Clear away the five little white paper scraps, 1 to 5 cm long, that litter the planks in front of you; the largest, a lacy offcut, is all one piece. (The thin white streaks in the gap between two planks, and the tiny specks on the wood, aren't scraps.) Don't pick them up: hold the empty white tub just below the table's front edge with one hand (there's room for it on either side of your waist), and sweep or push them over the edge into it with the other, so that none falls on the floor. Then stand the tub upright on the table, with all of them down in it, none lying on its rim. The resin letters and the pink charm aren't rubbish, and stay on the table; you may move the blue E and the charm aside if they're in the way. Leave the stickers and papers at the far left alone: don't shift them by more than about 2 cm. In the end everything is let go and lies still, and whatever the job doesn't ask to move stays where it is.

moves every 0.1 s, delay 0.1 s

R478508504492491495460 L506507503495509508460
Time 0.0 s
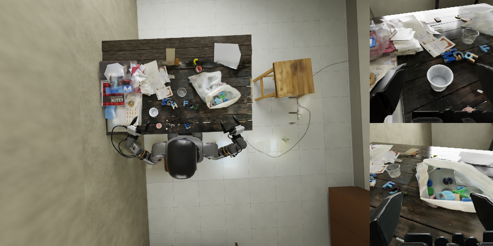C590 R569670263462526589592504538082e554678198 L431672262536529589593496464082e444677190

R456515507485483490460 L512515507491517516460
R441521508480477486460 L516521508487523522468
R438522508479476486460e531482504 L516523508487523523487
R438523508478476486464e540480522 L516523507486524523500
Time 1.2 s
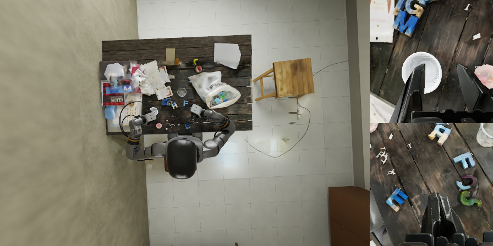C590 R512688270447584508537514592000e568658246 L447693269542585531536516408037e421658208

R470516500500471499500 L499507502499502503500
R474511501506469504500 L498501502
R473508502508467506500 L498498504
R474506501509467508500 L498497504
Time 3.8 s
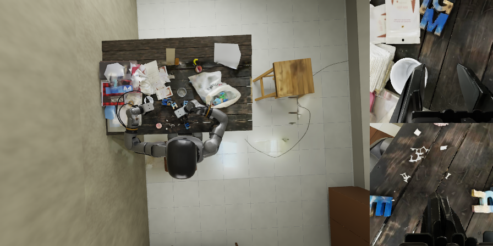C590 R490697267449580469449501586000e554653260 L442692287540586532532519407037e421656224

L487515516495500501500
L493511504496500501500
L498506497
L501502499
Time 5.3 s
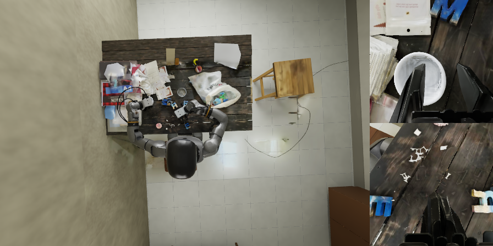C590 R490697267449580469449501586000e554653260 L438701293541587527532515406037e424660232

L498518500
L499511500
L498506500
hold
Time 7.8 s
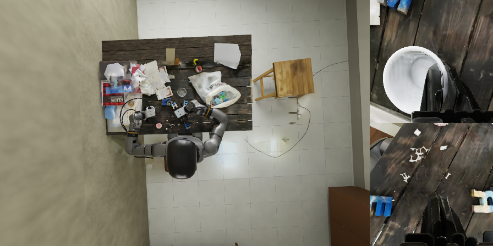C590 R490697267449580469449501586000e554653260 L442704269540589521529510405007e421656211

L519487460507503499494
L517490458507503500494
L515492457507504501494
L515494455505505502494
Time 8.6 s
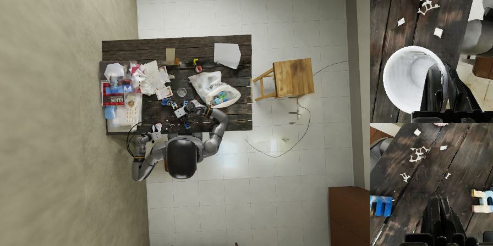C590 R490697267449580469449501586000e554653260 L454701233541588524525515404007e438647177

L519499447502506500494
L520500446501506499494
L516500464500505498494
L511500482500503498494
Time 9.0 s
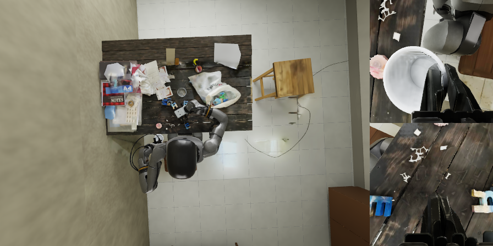C590 R490697267449580469449501586000e554653260 L458701218540588524520517404007e451639169

L507500494
L505500495
L504500495499498497494
L504500496499498497494
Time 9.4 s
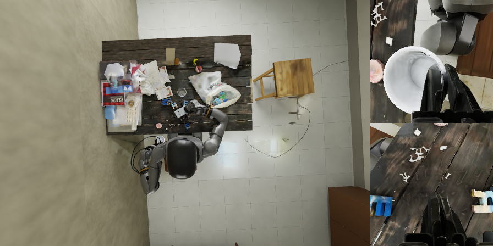C590 R490697267449580469449501586000e554653260 L459701216541588524517518403007e453638168

L503500497
L503499499
L502499499
hold
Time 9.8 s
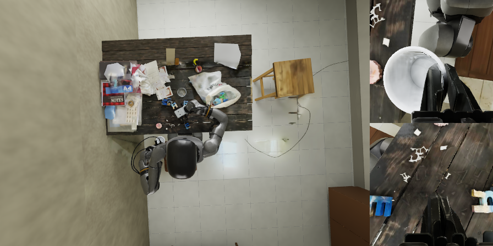C590 R490697267449580469449501586000e554653260 L460701215542587524519517403007e454638168

hold
hold
hold
R486508480495492505500 L501519500503500500494
R472515459489485511500 L502539500506500500494
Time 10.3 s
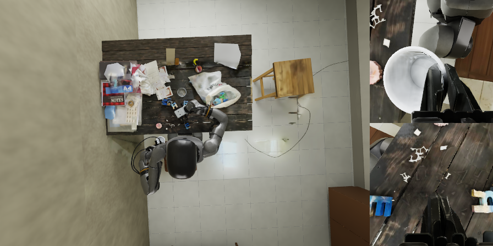C590 R489697267449580468448501586000e553654259 L460702215543587525520518404007e454639168

R464520446486480515500 L502554497506501501494
R465520446486479515500 L503556494505502501494
R467519449488480514500 L504556493505502501494
R470520452488482513500 L505556492506502501494
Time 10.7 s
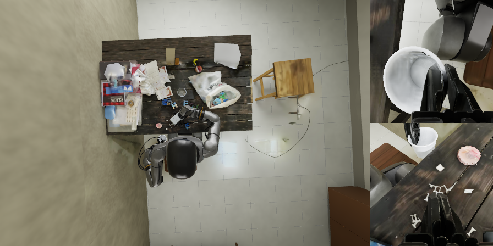C590 R476703248446563444429503571000e544664257 L461719217542584535521528406007e456653169

R480523465491487509500 L504537496503503501494
R487524475494490506500 L503518500499503500494
R497521488497495502500 L501504507
R500517493499497500500 L501501511
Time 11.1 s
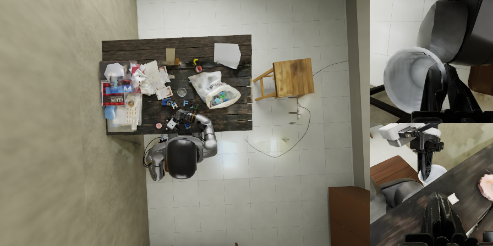C590 R468709237449551430420500559000e534671253 L462730217542582538520532407007e456662173

R502514496 L502499514
R501512494 L502499516
R501508494 L501499511
R502507495 L500499506
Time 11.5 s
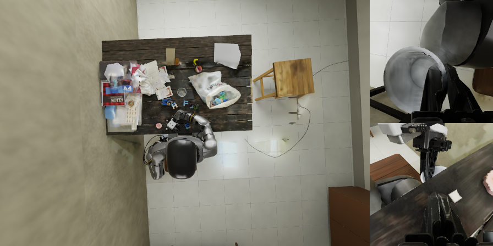C590 R467713237449550430419498558000e531672252 L462730221543582537520531407007e456664174

R503507495498499497500 L499499503
R503507495498500497500 L500500503
R504507495498500497500 L500500503
R503507495499500497500 L500500503
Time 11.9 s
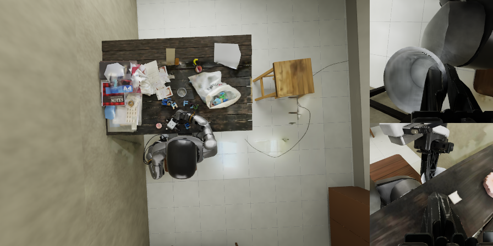C590 R467713237449549429418498558000e530672251 L462730221543582537520531407007e455664174

R503506495499500497500
R503506496499500497500
R503506495
R504506496499499497500
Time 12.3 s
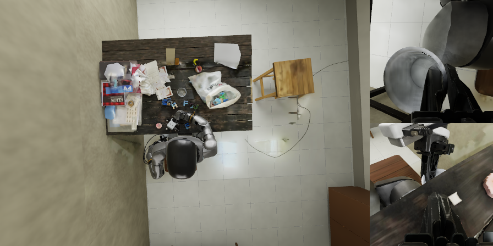C590 R467713237449549429419498558000e530672251 L462730222543582537519532407007e455665174

R504506496499499497500
R504506496499499497500
R504506496
R504506497499500497500
R504506497499500497500
R504506496499500497500
R504502496499499497500
R503497495499499497500
R502499496499499497500
R500502498500498498500
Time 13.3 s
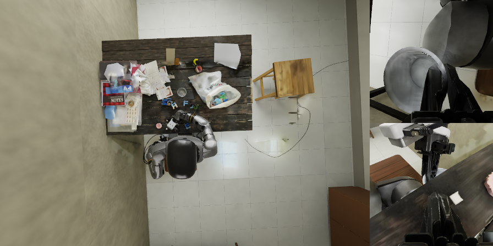C590 R468713237450550430419500558000e530672251 L462730222543582537519532407007e455665174

R497504500
R494504501
R493504501
R493505502499502499500
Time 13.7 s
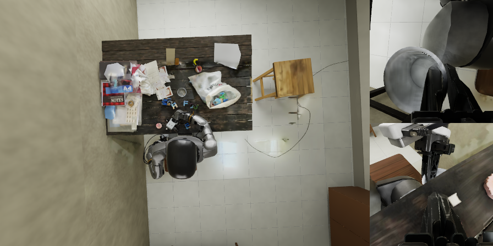C590 R466713237451550429417500556000e528672251 L462730222543582537519532407007e455665174

R492504503499503499500
R491504504499504498500
R490504504500505498500
R489504504500505498500
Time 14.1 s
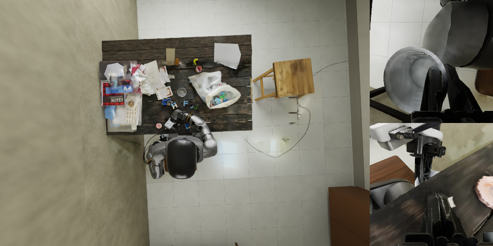C590 R463713237449549430419499558000e525671251 L462730222543582537519532407007e455665174

R493498503500504498500
R498492502
R499485504499512499500
R496480507499523501500
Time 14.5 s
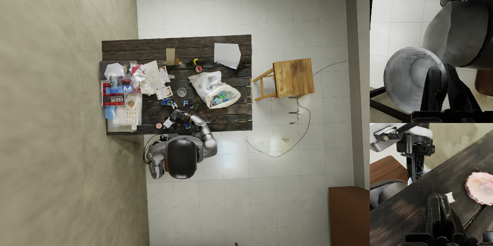C590 R461712240446552434423501564000e526671251 L462730222543582537519532407007e455665174

R493479506498530503500
R490480505498531504500
R490485507499531504500
R492489510499531503500e516517475
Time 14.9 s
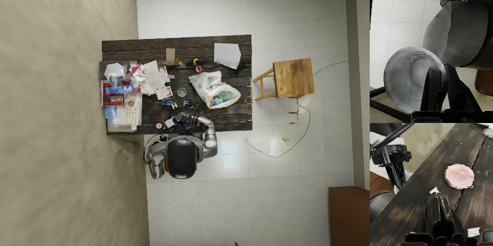C590 R461709245425552459452501588000e539674249 L462730222543582537519532407007e455665174

R493494510499531503500e510519471
R495497514501530502500
R496503513502526502500
R496509511502523502500
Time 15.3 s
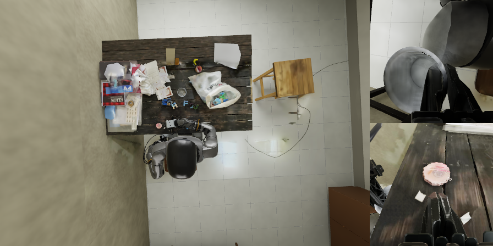C590 R460709249415551490489502599000e543679241 L462730222543582537519532407007e455665174

R495506504501514502500
R496500499501505502500
R496497496
R496497494
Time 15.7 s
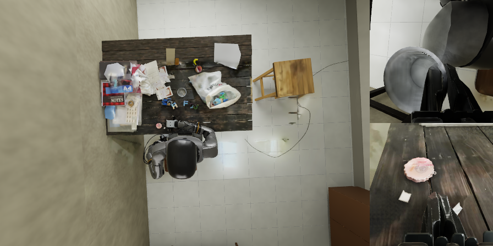C590 R459712253414551506507500600000e543682235 L462730222543582537519532407007e455665174

R496497494
R496497494
R497498495
R498498496
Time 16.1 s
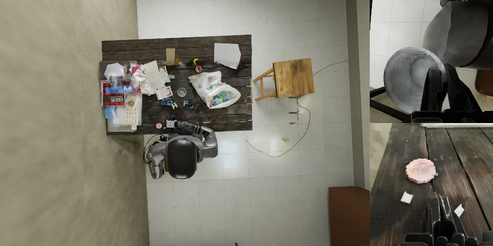C590 R459711252414550505506500600000e543682235 L462730222543582537519532407007e455665174

R499499498
R499499498
hold
hold
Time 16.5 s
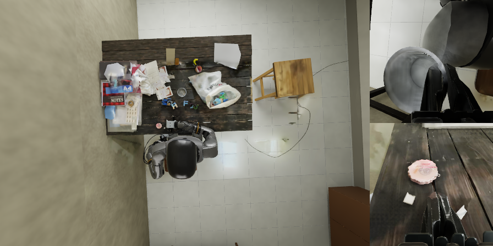C590 R459711251413550504505501600000e543682235 L462730222543582537519532407007e455665174

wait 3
R498503497500497500500
R496507495500493500500
R495510493500491500500
R495512493500490500500
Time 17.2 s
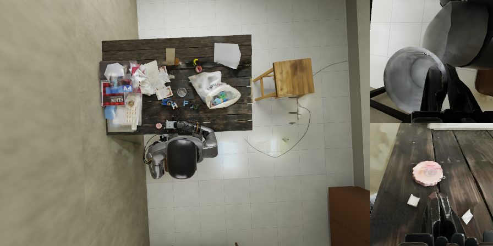C590 R457712250413549499499501600000e542682236 L462730222543582537519532407007e455665174

R496508492500494500500
R499507491
R501506489
R501506487
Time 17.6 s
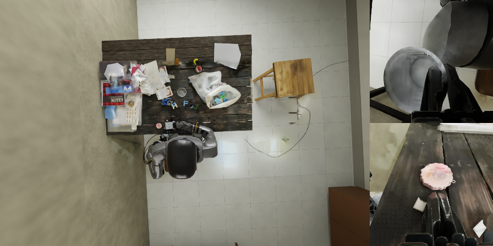C590 R455713247412547495494500600000e541682236 L462730222543582537519532407007e455665174

R499506483499498498500
R498506479499497499500
R498507475500492499500
R498507473500487498500
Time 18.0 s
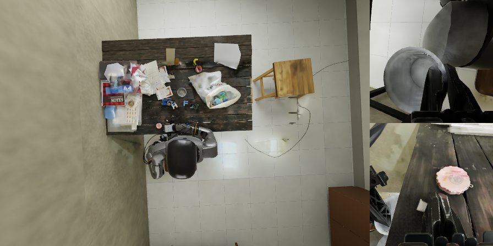C590 R454713241411546492491500600000e540683235 L462730222543582537519532407007e455665174

R499507476500485498500
R500507480500487497500
R501507483499488497500
R501507483499489497500
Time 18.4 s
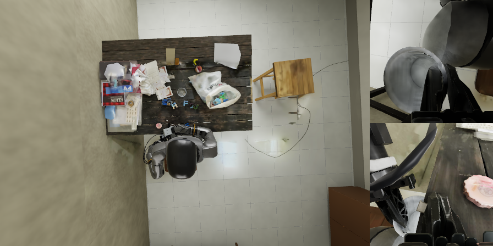C590 R452713233414545478475499597000e539682236 L462730222543582537519532407007e455665174

R508502491499493497500
R514497499499497497500
R526486515501491497500
R533477528501484496500
